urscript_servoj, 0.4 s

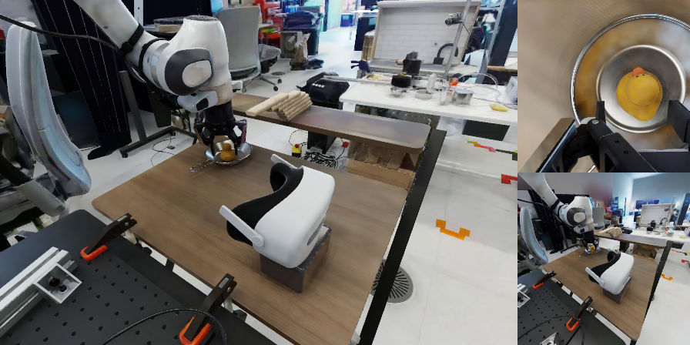R joints 28 49 -13 -97 27 152 140, 675 186 28, 14 9 -99, 59 -81 1, 59. Camera 196 -318 404, 65 52 -55, 60 -80 -4
servoj([0.4806, 0.8542, -0.2231, -1.6962, 0.4716, 2.6531, 2.4486])
rq_move(79)

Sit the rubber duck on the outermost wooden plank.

servoj([0.4595, 0.9020, -0.2073, -1.6348, 0.4801, 2.6480, 2.4398])
rq_move(77)
